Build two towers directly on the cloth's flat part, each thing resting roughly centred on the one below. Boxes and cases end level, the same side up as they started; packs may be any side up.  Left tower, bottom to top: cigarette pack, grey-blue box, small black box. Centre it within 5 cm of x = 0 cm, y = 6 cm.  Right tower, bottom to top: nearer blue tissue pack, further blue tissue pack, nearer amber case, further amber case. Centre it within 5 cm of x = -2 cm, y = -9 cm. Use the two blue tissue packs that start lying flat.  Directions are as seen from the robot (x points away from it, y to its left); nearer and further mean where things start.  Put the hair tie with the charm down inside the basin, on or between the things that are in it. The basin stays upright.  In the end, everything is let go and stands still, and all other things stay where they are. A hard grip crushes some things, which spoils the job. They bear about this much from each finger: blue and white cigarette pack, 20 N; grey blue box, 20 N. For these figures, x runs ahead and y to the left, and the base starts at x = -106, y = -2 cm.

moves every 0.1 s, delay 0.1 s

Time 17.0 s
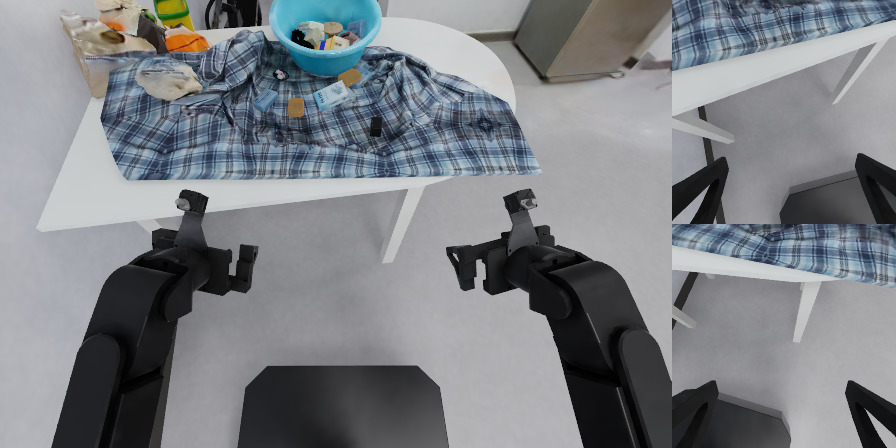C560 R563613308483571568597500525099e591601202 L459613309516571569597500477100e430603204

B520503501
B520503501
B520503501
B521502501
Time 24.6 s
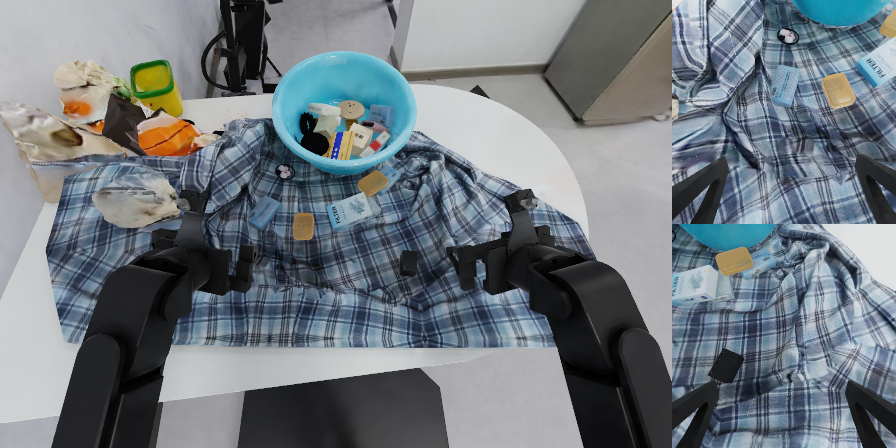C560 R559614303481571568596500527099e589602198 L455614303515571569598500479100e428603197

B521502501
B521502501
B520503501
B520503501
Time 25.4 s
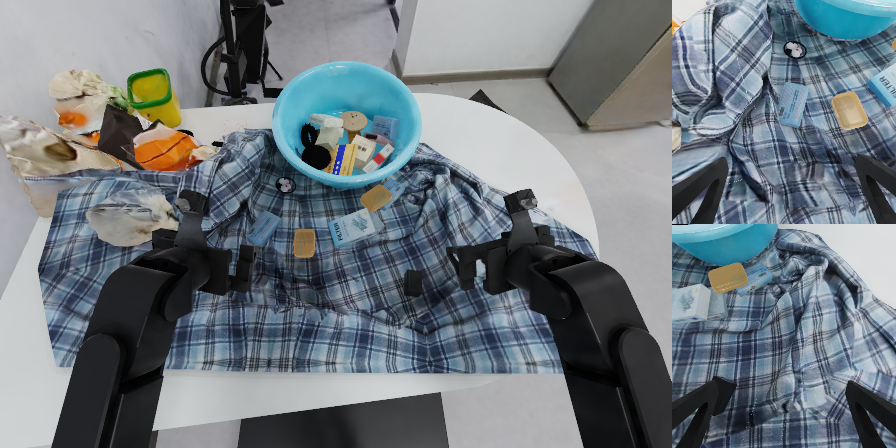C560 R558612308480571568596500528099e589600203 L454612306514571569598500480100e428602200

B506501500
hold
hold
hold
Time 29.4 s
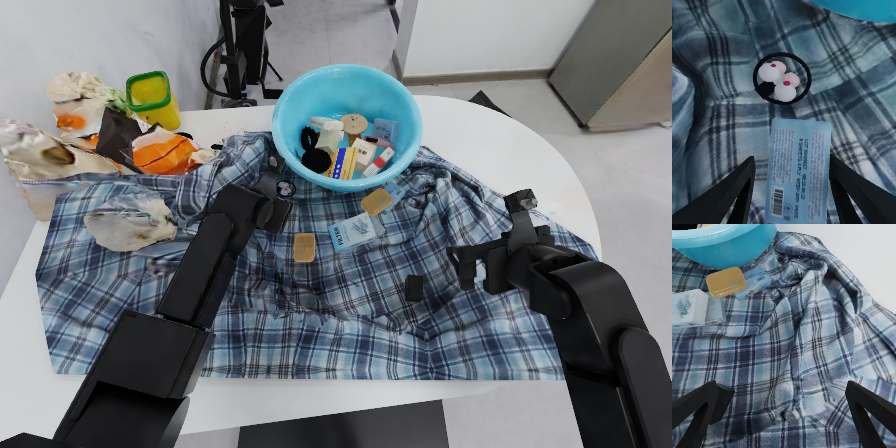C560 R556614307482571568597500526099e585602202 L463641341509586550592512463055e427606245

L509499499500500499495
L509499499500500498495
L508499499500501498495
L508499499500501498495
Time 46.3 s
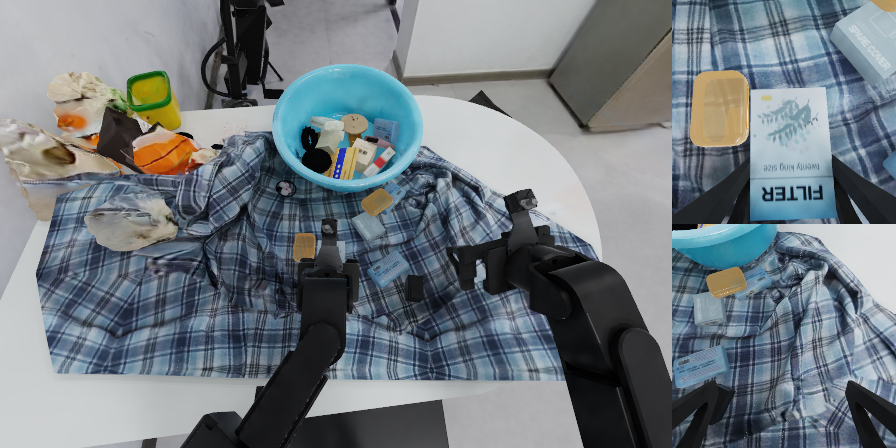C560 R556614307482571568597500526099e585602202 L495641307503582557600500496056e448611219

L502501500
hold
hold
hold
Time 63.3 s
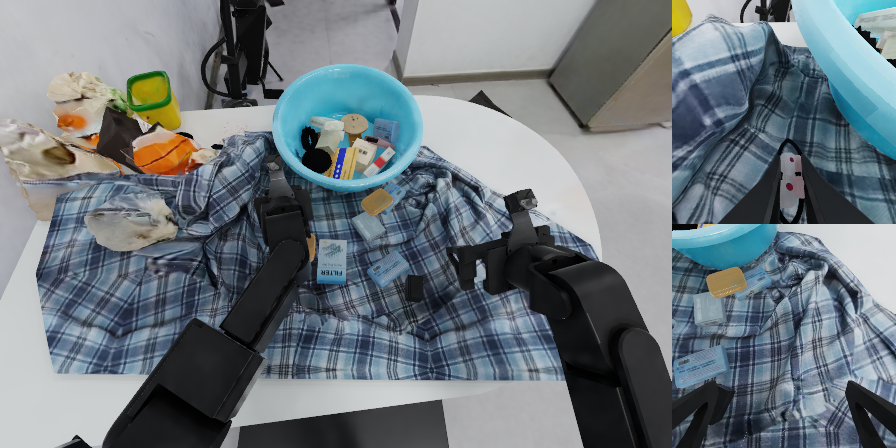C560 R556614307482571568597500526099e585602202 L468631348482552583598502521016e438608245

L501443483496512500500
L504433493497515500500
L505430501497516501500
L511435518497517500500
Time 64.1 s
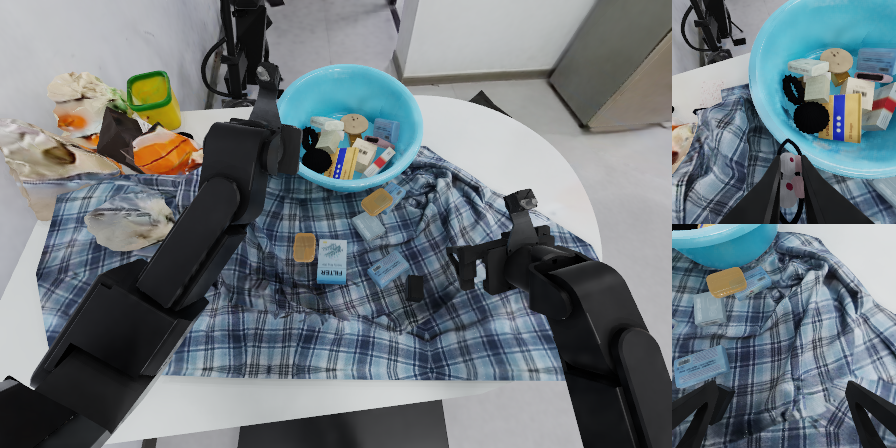C560 R556614307482571568597500526099e585602202 L475595349511567574598505480016e421597263

L515505521494505501500
L520503522495505500500
L525506525495507499500
L529506533494507500500
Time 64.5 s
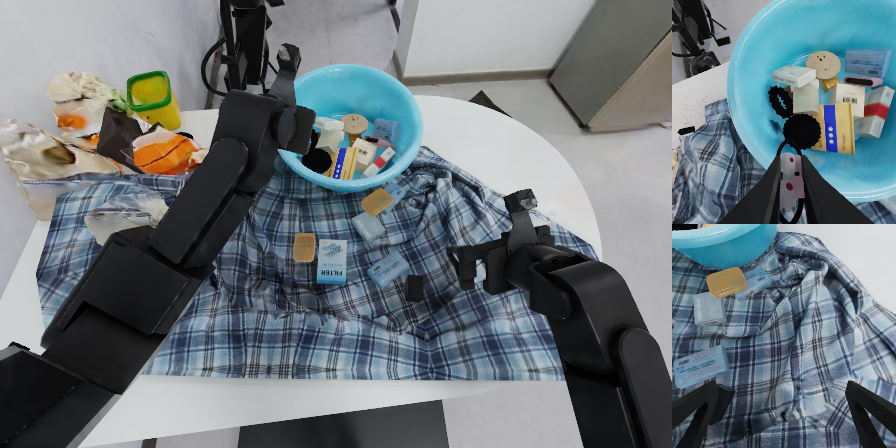C560 R556614307482571568597500526099e585602202 L481596357517572568595506471016e423593272

L520503523496504500500
L520504522496505500500
L524508524494507500500
L528506532494507500500
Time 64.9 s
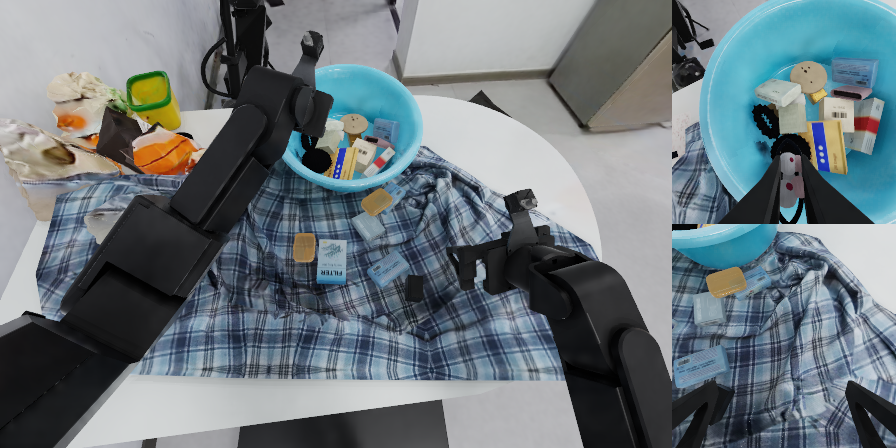C560 R556614307482571568597500526099e585602202 L488598366522575563592505462016e428588281

L520501524496505499500
L519506521495504500500
L523511524494506500500
L530509530494507500500
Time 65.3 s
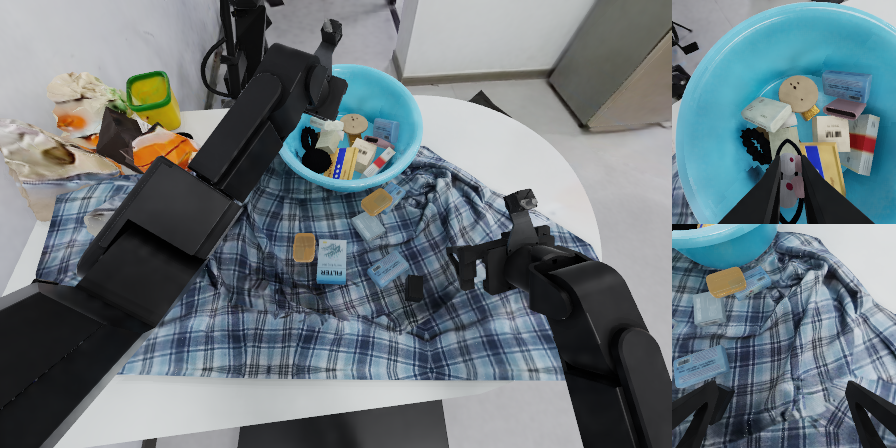C560 R556614307482571568597500526099e585602202 L495599375526578557589504454016e433582290

L520503522496504500500
L517512519495503500500
L521520520495504500500
L526523525494503501500
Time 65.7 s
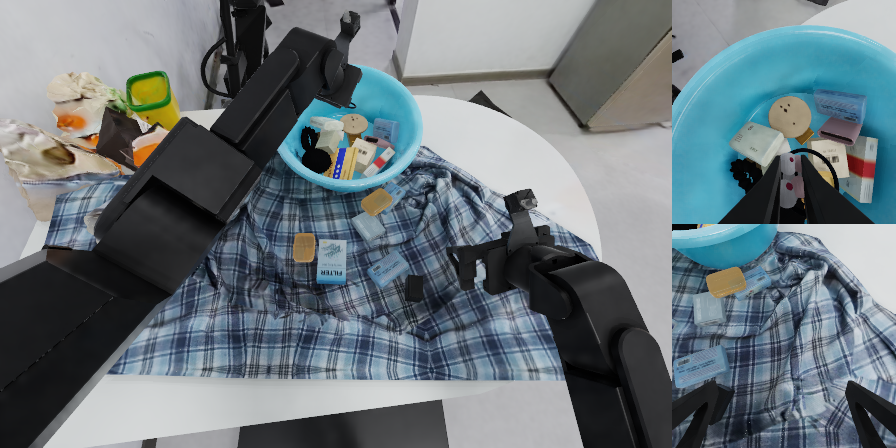C560 R556614307482571568597500526099e585602202 L502602384530580553585503448015e440575298

L520512516496502500500
L514519512496500500500
L513529511
L514534509496500500500
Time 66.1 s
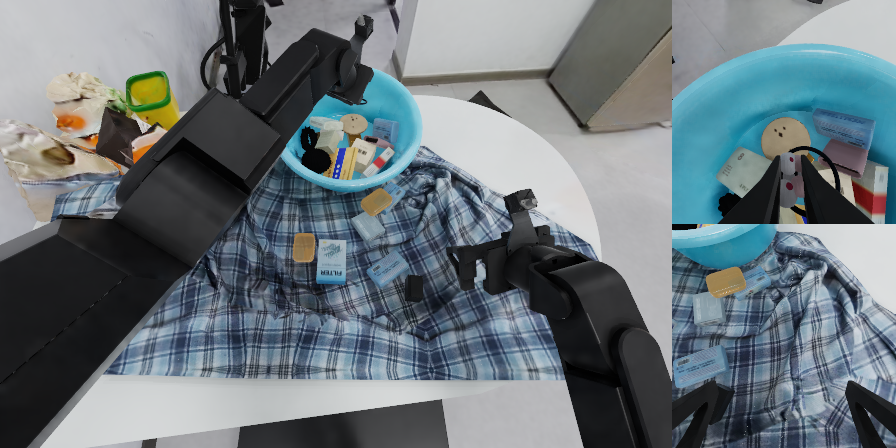C560 R556614307482571568597500526099e585602202 L508608392531580551584502446015e448568303

L514522507
L508518505
L505516504
L505516501
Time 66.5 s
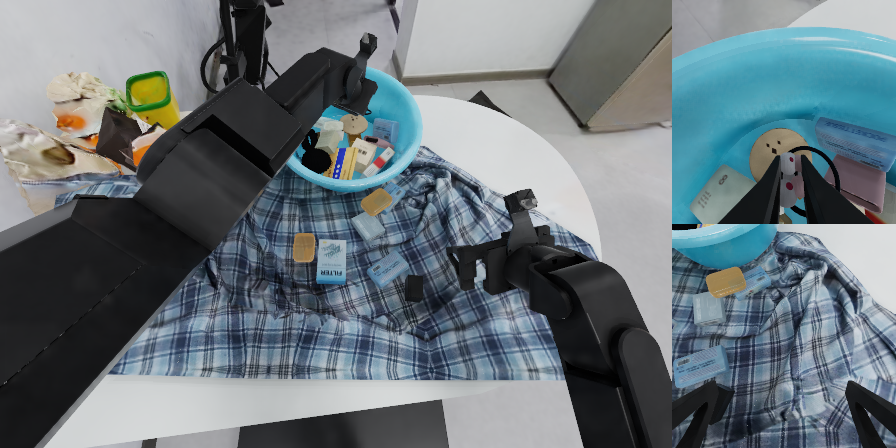C560 R556614307482571568597500526099e585602202 L511617395532580550584500445015e455563306

L506513500
L507509500
L506507500
L506507499
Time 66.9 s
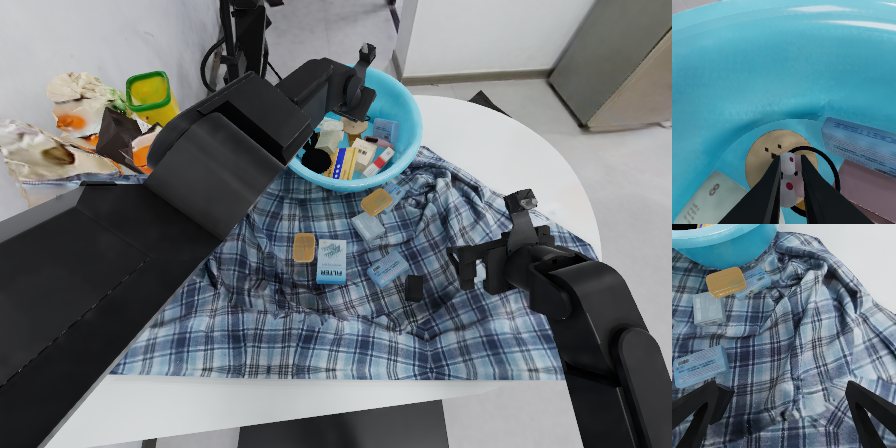C560 R556614307482571568597500526099e585602202 L512621396532581549584500446015e459559308

L505507498
L505508498
L506505498e517483505
L505501497
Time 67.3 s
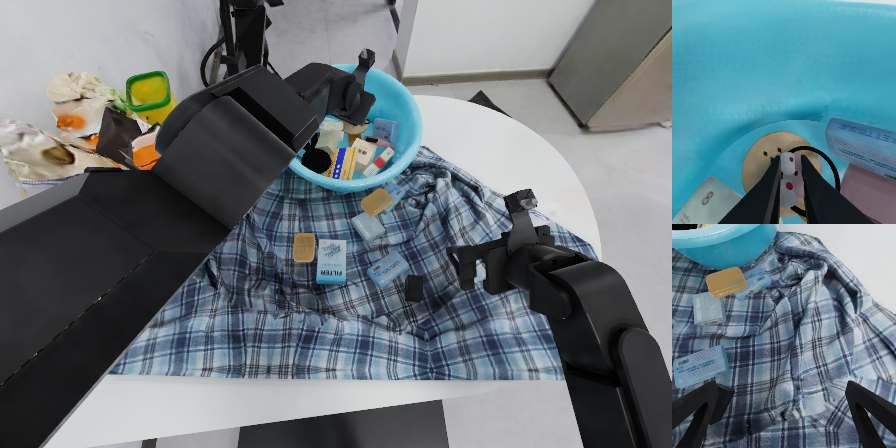C560 R556614307482571568597500526099e585602202 L512624397532581549584500445015e463555309

L505500497
L506499498
L507499498e506496501
L505500498
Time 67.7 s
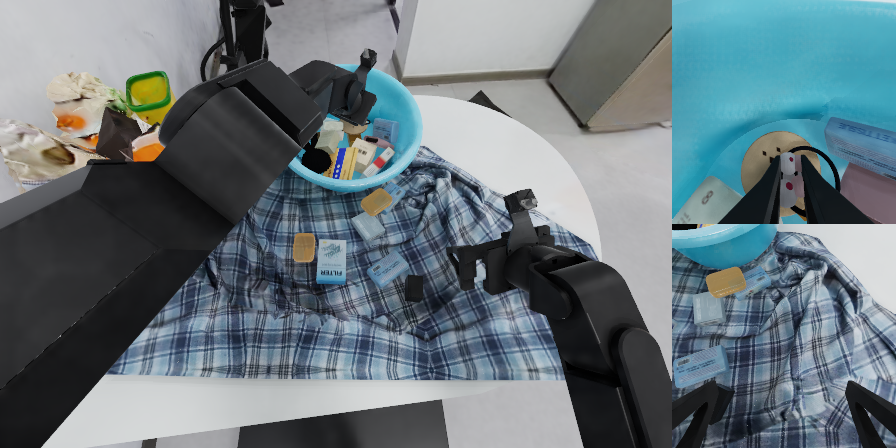C560 R556614307482571568597500526099e585602202 L512624396532581549584500445015e464553310

hold
L503500499
L504498499
L503497500
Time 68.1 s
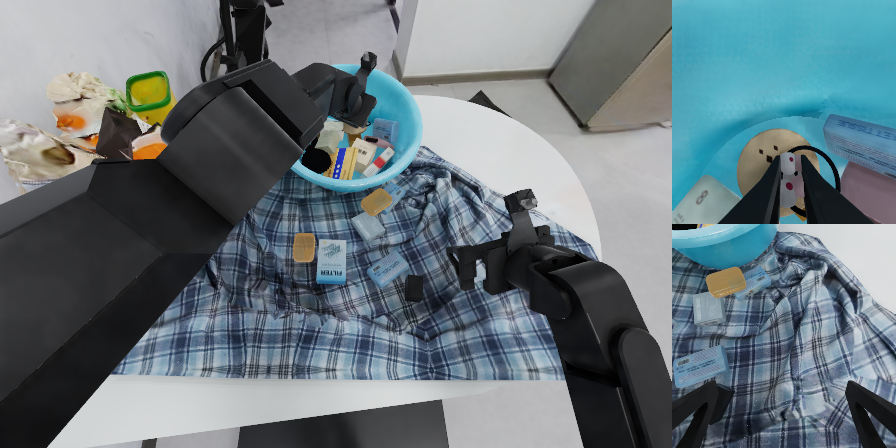C560 R556614307482571568597500526099e585602202 L512625396531582548584501445015e465553310

L502496501
L500498501
L501498501e501498500
L497501500
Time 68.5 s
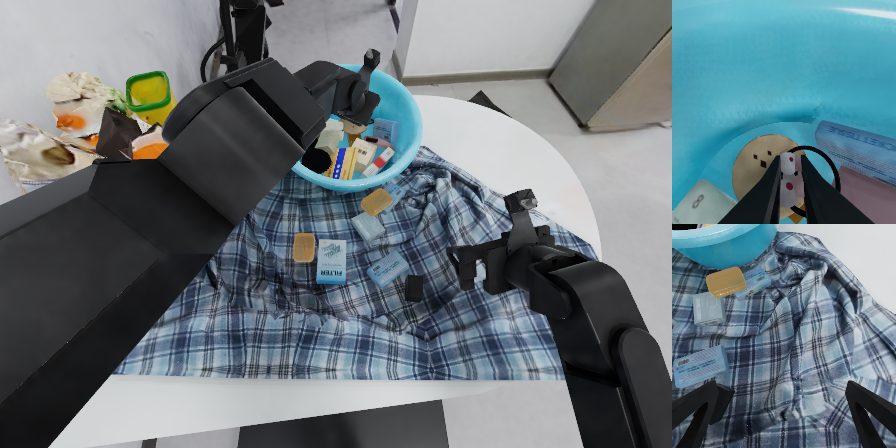C560 R556614307482571568597500526099e585602202 L514624396532581549583500445015e465553310

L496502500
hold
hold
L503498500
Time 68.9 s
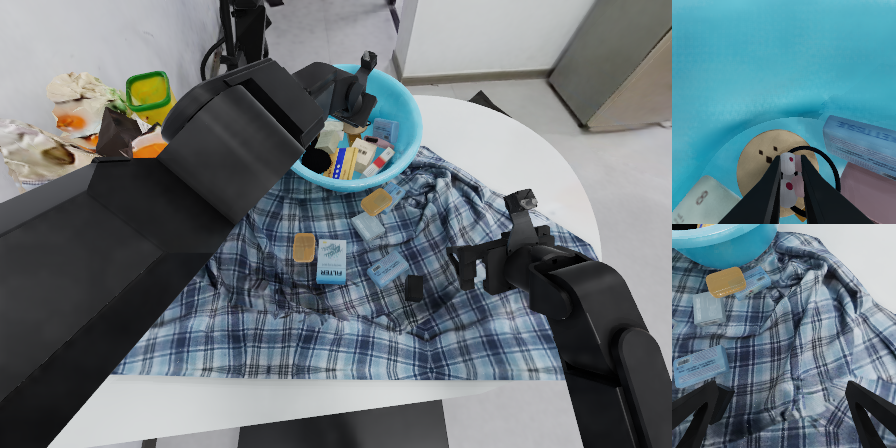C560 R556614307482571568597500526099e585602202 L512625396531582548584500445015e465552310

L503498500
L503498499
L502499499
L502498501e500500500
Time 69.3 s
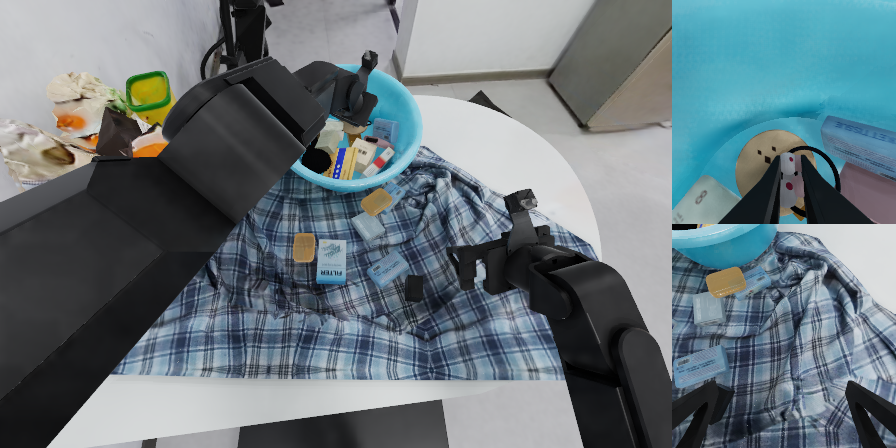C560 R556614307482571568597500526099e585602202 L513624396531582548584500445015e466552310

L498502499
L496503498
hold
Le501498500
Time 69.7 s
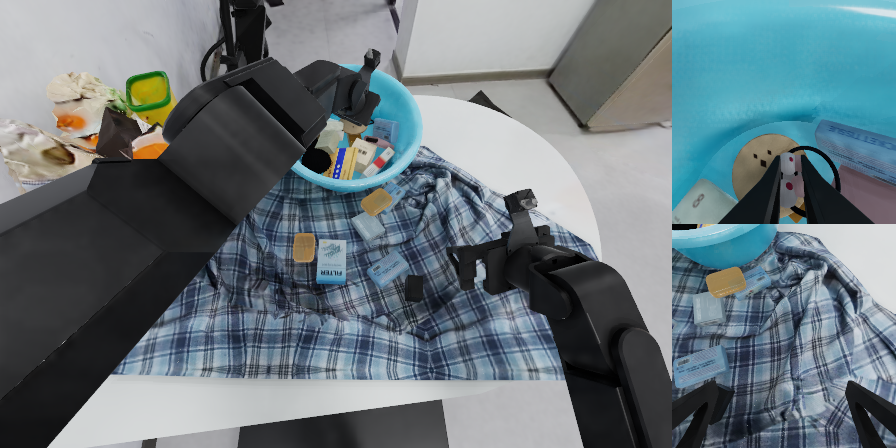C560 R556614307482571568597500526099e585602202 L514624396532582548583500444015e466553310

L495500502e501496501
L492501503502502506500
L503497500498496495500
L501497500
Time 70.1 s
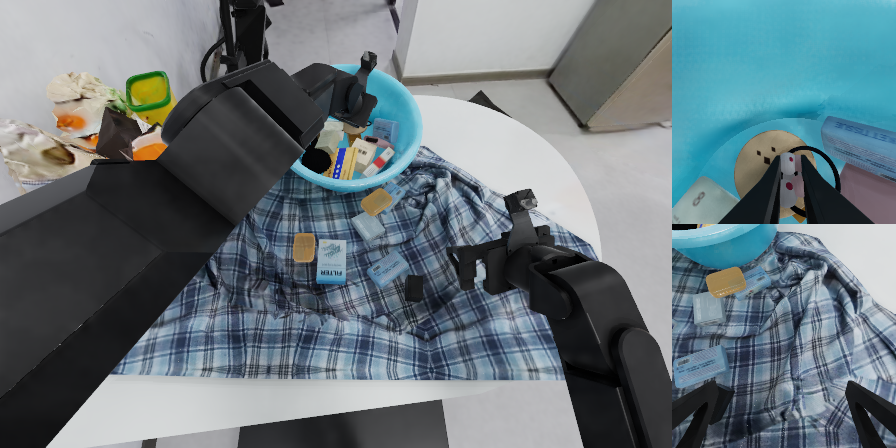C560 R556614307482571568597500526099e585602202 L512625396531582548584499446015e465553310

L507496501e503498500
L499503499e504496501
L494506498497499502500
L499499501501502503500
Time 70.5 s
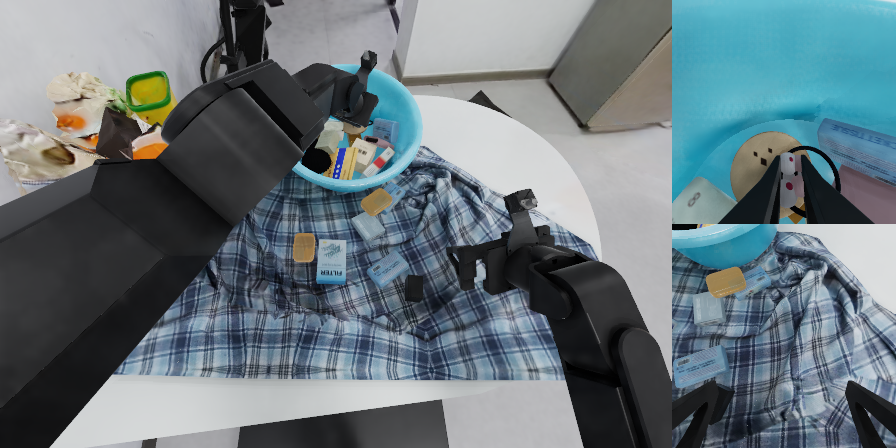C560 R556614307482571568597500526099e585602202 L513625396532582548584499446015e465553310

L501496501e498502499
L504498499e495508498
L507498499501501497500
L496501500
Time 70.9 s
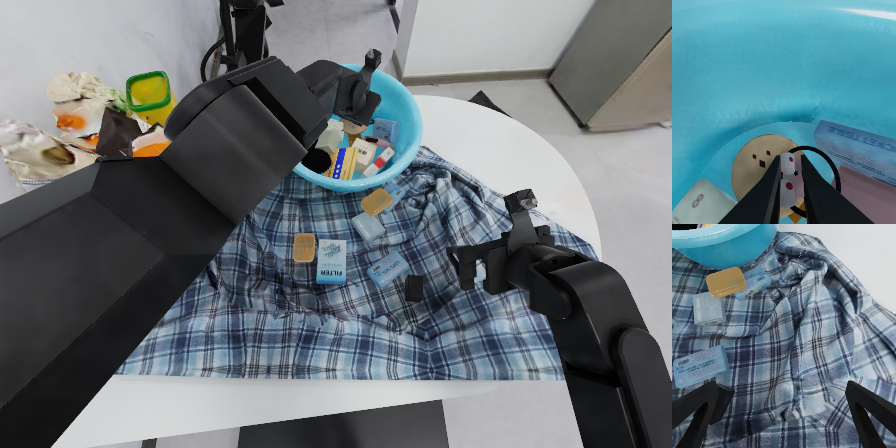C560 R556614307482571568597500526099e585602202 L514624396532582548583501445015e466552310

L495501501
L496501501e499500500
L496502499
L503497500499498497500
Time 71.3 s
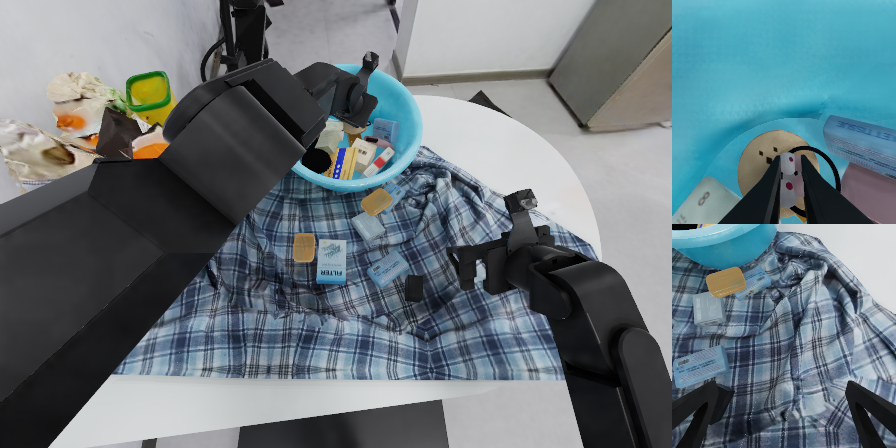C560 R556614307482571568597500526099e585602202 L512625396530582548583502445015e466553310

L504496501
hold
hold
hold
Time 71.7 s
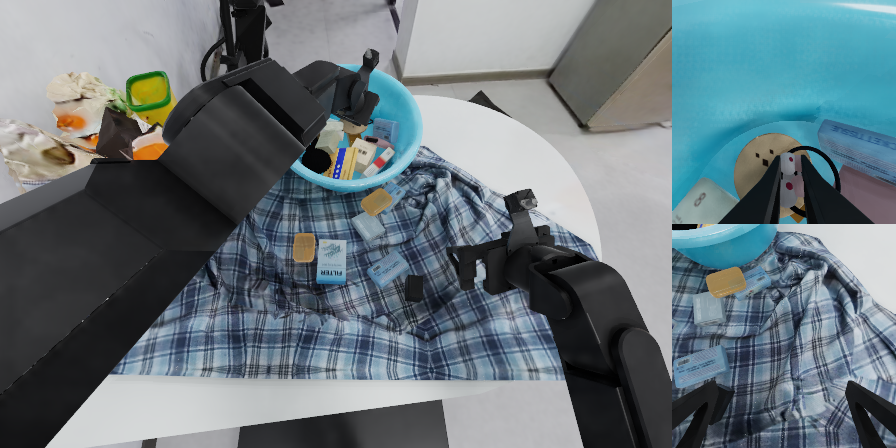C560 R556614307482571568597500526099e585602202 L513624396531582548584500445015e465553310

hold
hold
hold
hold
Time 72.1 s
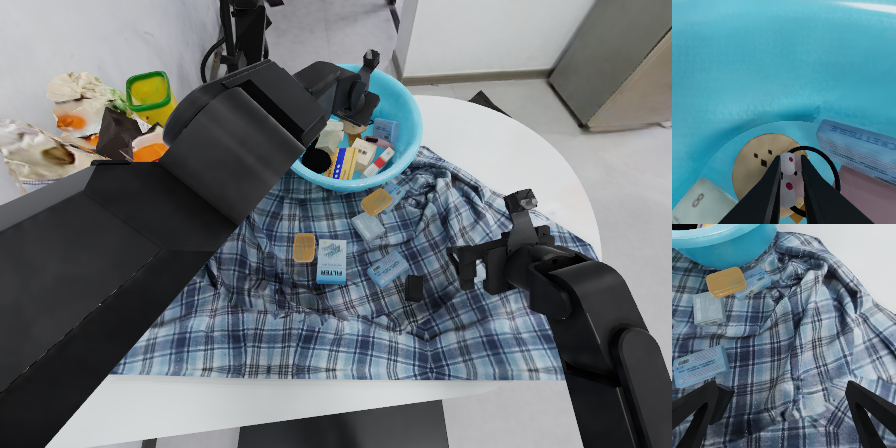C560 R556614307482571568597500526099e585602202 L514624396532582548584500445015e465553310

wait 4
L499500500500500500522
L499500500500500500522
L499499500500500500514
hold
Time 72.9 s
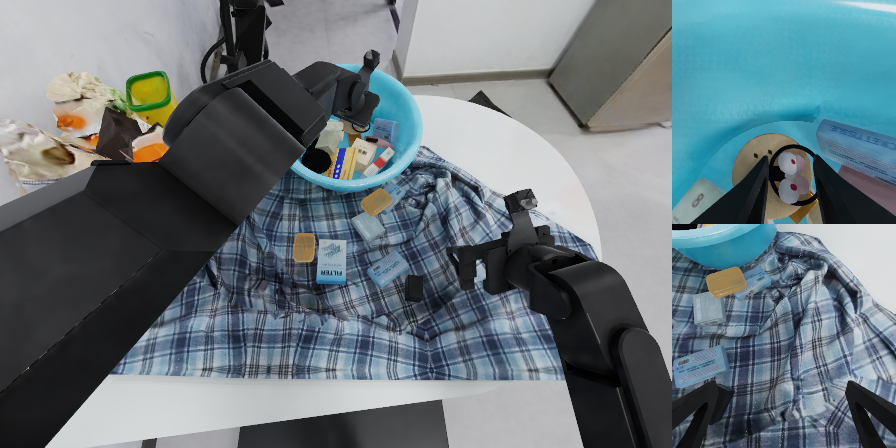C560 R556614307482571568597500526099e585602202 L514624396532582548584500445035e465553310

Le502496501
Le504494501
L496500501501503505500
L498484498
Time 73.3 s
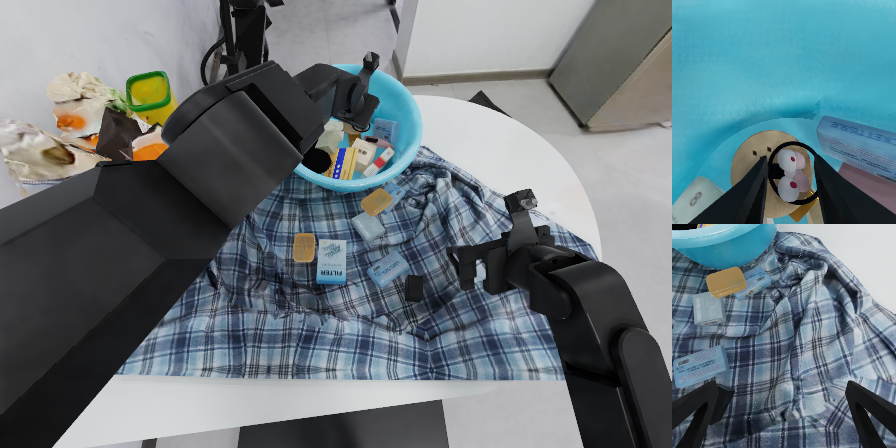C560 R556614307482571568597500526099e585602202 L513625395532582548583500445036e464554309

L495470495e464535487
L504458494504502496500e462537485
L512458490502501491500
L516470493503504496500
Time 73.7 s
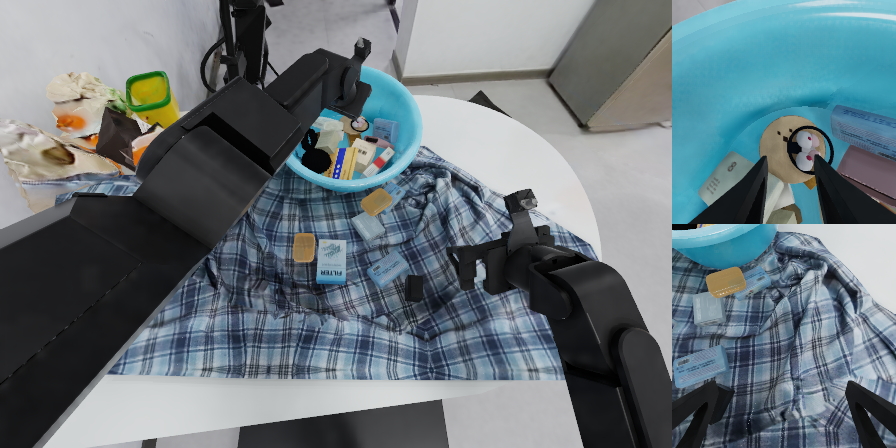C560 R556614307482571568597500526099e585602202 L507617394527584547585502448036e454563306

L515484497502504496500
L511498496500503498500
L508502495
L508503494
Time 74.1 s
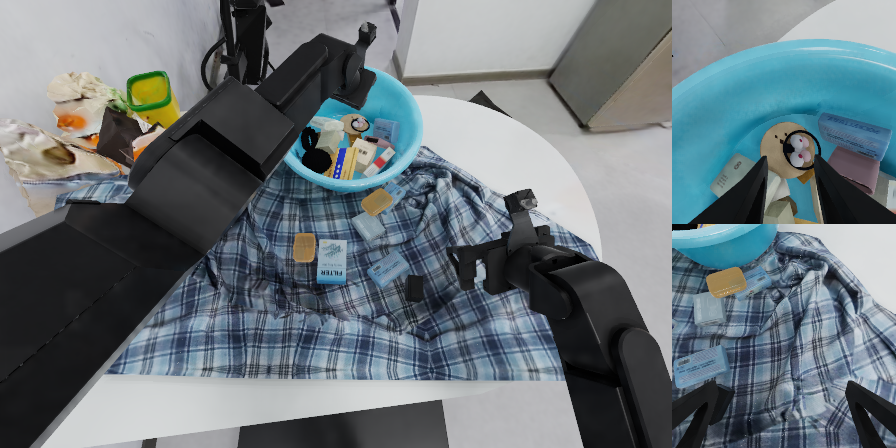C560 R556614307482571568597500526099e585602202 L509610394529582550584503447036e452565305

L508502495498502498500
L506501496
L503502498
L502501498
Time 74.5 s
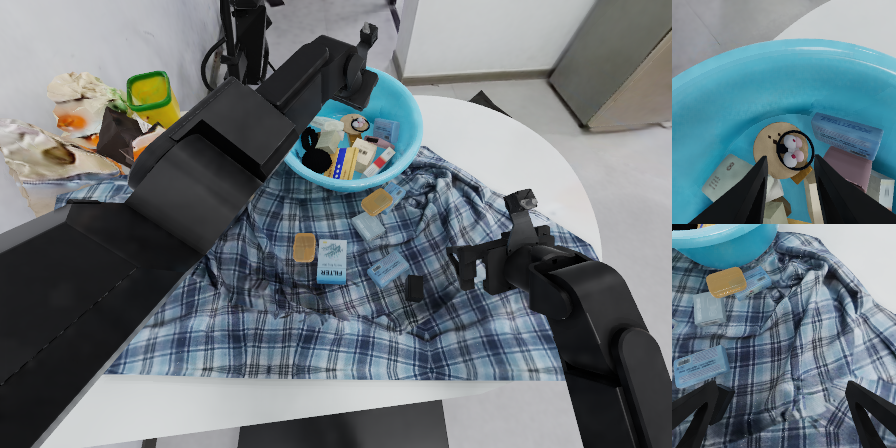C560 R556614307482571568597500526099e585602202 L511611393531582549584500446036e452564306

hold
hold
hold
R488504511503495501500 L491491487
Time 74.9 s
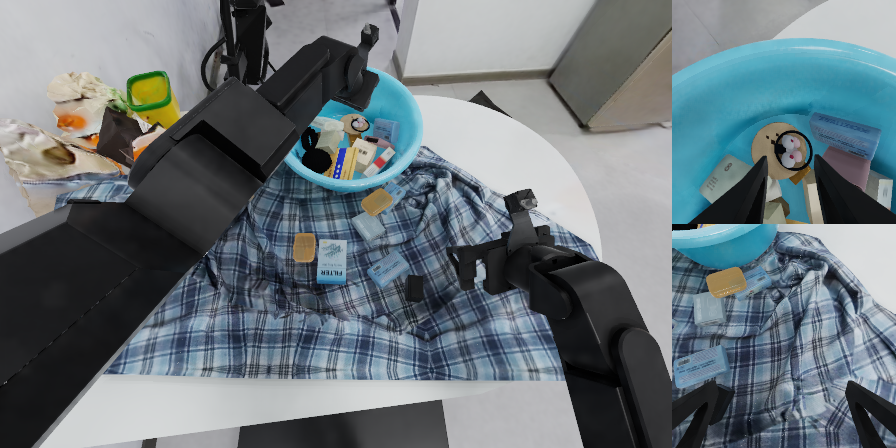C560 R556614307482571568597500526099e585602202 L511611393531582548584500446036e451565305

R476508522505490502500 L481483474
R465517532504485502491 L473476461503500498500
R459519540506482503491 L470473453503500498500
R458523541505482503490 L471472450505500497512
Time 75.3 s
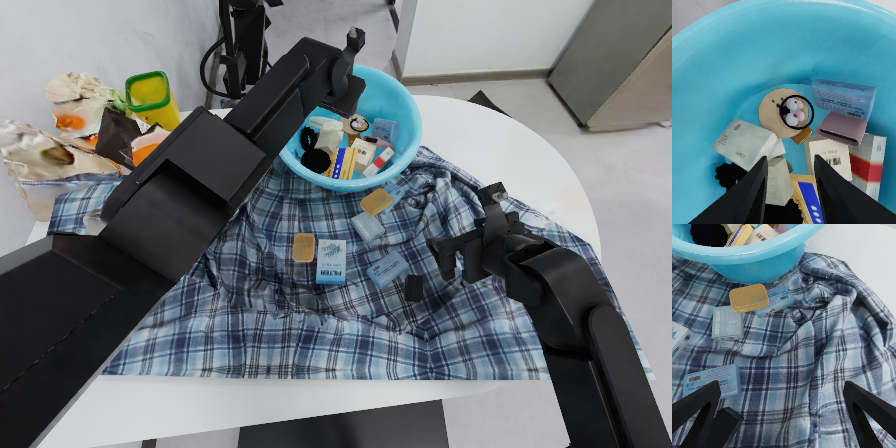C560 R545616316469564570591500541093e585604210 L502608382528584546585501447036e440574298

R460527539504482502495 L470475451507498496512
R466527536502487501495 L468486448506498497515
R473529533500492499500 L465495446505497498510
R480526525499497500500 L462499448504497498513
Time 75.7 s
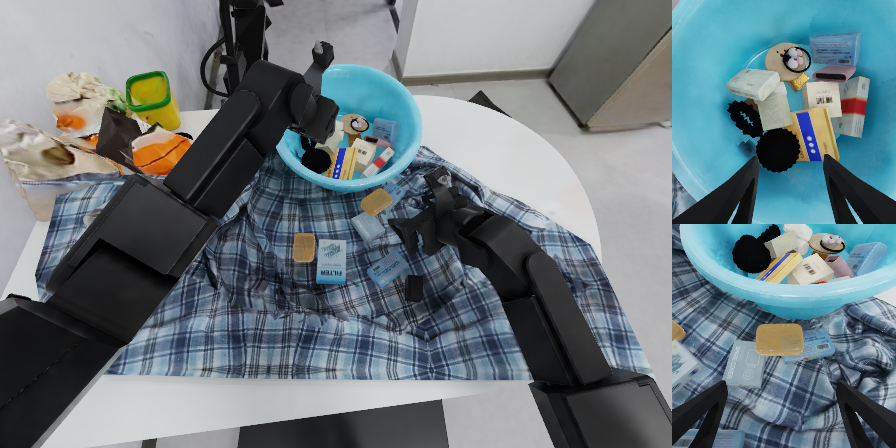C560 R530623331452557567580498560084e585605228 L488603362529581551586501450053e423585282

R481522518 L463500448504497498509
R489514509 L462501448504496498512
R495506504 L462502447504497499508e459502445
R498501502 L461503448504497499512e458496443
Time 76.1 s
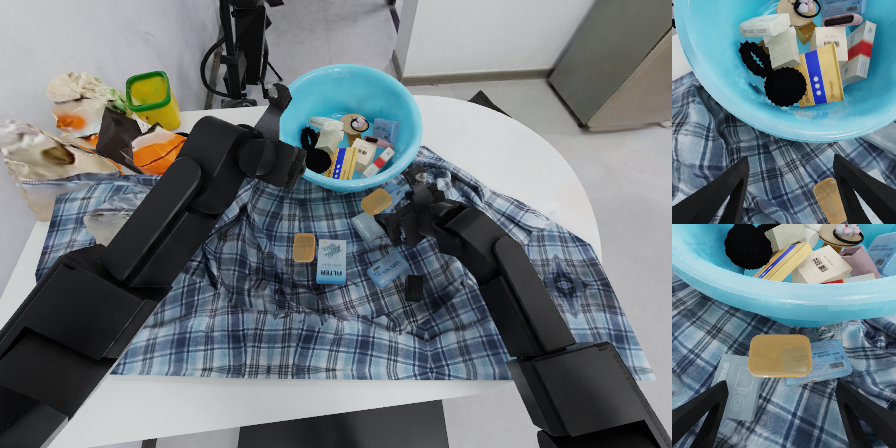C560 R525630336451558565579499561084e582606235 L474606341528579554589500454068e408591261

R498500502 L460502448503497500508
R498500502 L463505447502497499513
R498500502 L464507447503497498509
R498500501 L461510448503496499514
